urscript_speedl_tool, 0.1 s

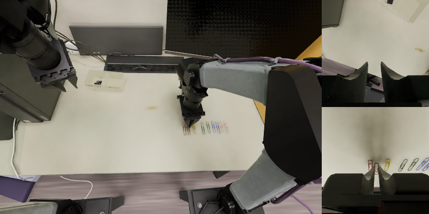R 131 523 220, 2 100 -2, 100 -2 9, 8. L -239 330 248, -18 92 35, 90 1 44, 27. Camera 544, 4 87 49, 100 -5 0

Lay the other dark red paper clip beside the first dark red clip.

speedl(in_tool([-0.003, 0.001, 0.033, 0.03, -0.02, 0.00]), a=5) # right
rq_move(246) # right
speedl(in_tool([0.000, 0.000, 0.000, 0.00, 0.00, 0.00]), a=5) # left
rq_move(178) # left
